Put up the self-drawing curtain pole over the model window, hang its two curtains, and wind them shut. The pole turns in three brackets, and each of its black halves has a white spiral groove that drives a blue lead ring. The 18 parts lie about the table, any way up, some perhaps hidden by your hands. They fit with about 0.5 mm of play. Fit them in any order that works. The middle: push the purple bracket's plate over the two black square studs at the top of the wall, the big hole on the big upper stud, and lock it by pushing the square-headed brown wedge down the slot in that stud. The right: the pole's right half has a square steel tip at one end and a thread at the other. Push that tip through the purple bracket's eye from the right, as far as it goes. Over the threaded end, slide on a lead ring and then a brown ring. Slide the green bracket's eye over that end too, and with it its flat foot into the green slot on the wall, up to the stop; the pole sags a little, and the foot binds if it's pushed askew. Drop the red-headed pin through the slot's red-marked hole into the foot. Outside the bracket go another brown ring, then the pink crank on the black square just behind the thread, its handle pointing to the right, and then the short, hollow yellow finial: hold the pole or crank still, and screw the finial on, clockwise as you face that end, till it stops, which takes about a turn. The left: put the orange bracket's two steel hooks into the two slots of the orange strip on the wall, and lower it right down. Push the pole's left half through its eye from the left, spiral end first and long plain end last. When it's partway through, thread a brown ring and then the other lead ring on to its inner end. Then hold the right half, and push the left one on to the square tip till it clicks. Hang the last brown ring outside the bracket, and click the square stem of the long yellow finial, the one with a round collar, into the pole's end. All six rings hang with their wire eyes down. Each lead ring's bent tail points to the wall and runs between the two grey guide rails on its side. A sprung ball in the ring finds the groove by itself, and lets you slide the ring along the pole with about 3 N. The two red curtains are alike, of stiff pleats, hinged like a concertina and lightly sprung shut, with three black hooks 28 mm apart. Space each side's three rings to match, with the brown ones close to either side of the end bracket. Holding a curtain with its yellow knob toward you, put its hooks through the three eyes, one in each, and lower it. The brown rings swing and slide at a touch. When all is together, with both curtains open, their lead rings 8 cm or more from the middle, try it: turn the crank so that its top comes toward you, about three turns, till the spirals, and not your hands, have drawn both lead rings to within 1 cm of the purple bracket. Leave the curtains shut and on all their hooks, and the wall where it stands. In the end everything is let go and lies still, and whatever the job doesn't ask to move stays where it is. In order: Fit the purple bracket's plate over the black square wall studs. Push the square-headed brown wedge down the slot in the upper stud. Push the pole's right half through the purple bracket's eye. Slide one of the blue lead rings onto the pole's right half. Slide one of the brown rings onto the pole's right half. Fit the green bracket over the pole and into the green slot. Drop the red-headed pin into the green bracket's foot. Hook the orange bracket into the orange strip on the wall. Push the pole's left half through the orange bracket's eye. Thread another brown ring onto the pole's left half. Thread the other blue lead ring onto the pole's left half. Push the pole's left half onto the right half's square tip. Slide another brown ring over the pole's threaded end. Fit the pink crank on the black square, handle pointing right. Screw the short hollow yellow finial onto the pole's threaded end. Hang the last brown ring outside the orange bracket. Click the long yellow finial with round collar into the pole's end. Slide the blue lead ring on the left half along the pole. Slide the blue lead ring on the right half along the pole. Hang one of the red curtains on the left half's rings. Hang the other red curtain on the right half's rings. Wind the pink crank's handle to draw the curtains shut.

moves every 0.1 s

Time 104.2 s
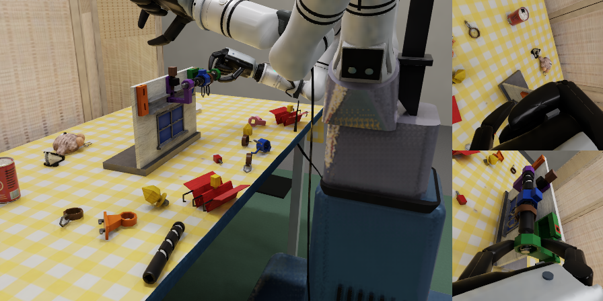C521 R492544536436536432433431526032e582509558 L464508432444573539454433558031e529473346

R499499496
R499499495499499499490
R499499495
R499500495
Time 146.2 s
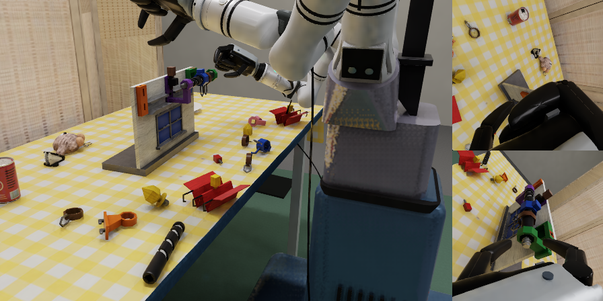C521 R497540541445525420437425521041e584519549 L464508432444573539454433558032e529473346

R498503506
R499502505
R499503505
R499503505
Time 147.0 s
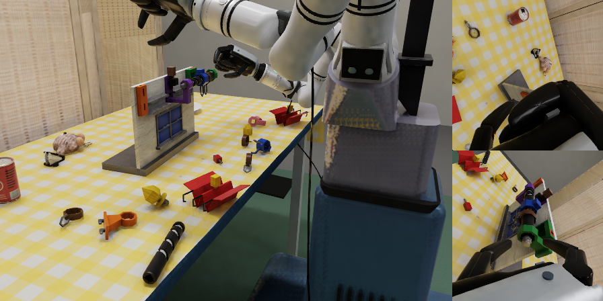C521 R496540541444525421437425521041e584519549 L464508432444573539454433558032e529473346

R499502504
R499502504
R499502504
R499502504
R497495501506503503500
R495489498513504507500
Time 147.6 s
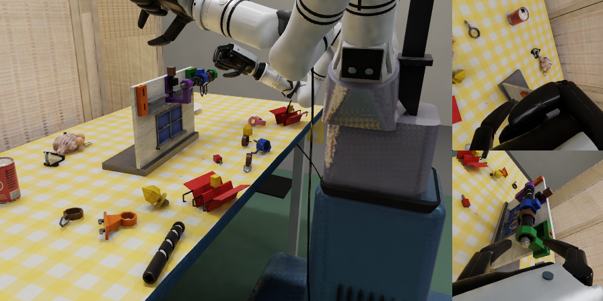C521 R496539540442528424440422517041e584518550 L464508432444573539454433558032e529473346

R495485497515504509500
R495485496515504510500
R495485496514503510500
R494486496515504509500
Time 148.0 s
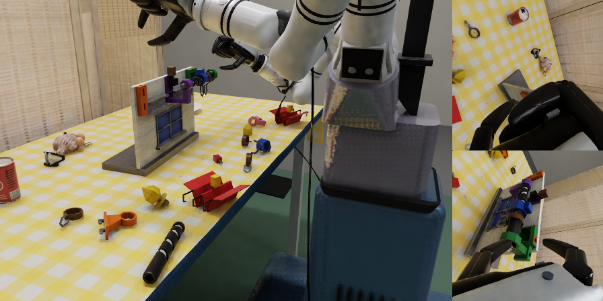C521 R494533537434535434453412501041e582517551 L464508432444573539454433558032e529473346

R494487497516504509500
R494487498515503509500
R493489500515504510500
R493491501515504510500
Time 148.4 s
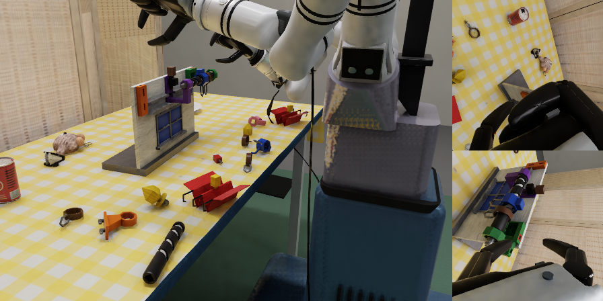C521 R492528535426539445466408482041e579515552 L464508432444573539454433558032e529473346

R492493502516504508500
R491494505516505507500e492499498
R490497514517506504500
R489500520517507501500
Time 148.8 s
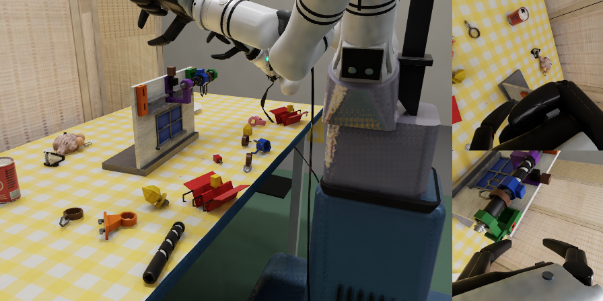C521 R489526537419543460472412461041e576513552 L464508432444573539454433558032e529473346

R489508527506507493500
R489517529495507487500
R493520529490507486505
R497519527487505487505
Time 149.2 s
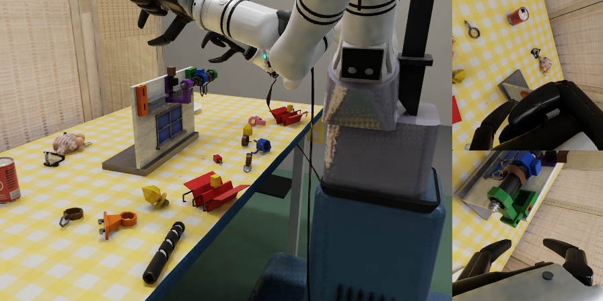C521 R486531546425553460456415470042e579511556 L464508432444573539454433558032e529473346

R499517524486503489500
R500516522486503490500
R501513518485503490500
R502511517484503490500
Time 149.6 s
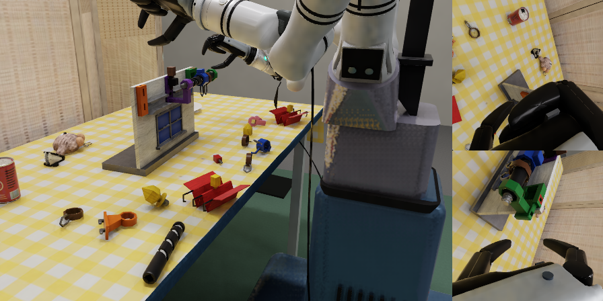C521 R487536552433553448444418490042e580512555 L464508432444573539454433558032e529473346

R502509515484502491500
R501509512484502492500e508503500
R500510509484502492500
R500509507484502492500
